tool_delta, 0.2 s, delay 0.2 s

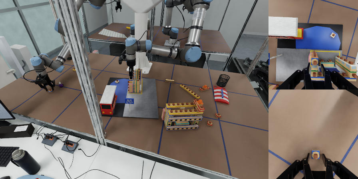R -800 818 1021, 0 100 0, -98 0 -22, 53. L -25 661 1009, 1 100 0, 7 0 100, 46. Camera 842, 0 62 78, 100 0 0

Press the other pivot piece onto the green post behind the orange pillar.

R500499505500500500461 L425537467500501503507
